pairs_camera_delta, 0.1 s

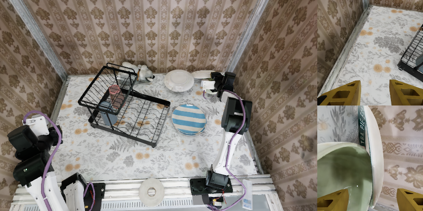R 338 -172 1111, -20 -51 83, -4 -85 -53, 50. L -441 100 714, -29 -35 89, 94 -28 20, 30. Camera 924, 1 -56 -83

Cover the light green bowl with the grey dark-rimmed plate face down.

R: position x=-6 y=-17 z=+3 rotation rx=+1.2 ry=+0.0 rz=-0.6 grip=+1 | L: position x=+0 y=+0 z=+0 grip=-1
